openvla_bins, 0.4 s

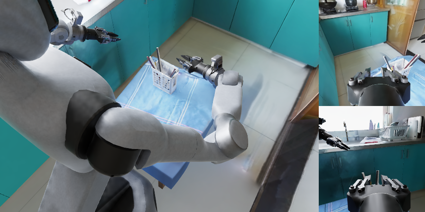R 101 -234 1137, -64 -48 61, 76 -53 38, 30. L -208 -341 1170, 75 -9 66, 50 73 -47, 30. Camera 1136, 0 -55 -84

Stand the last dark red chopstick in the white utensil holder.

133 129 119 129 128 128 87 128 128 128 128 128 128 85
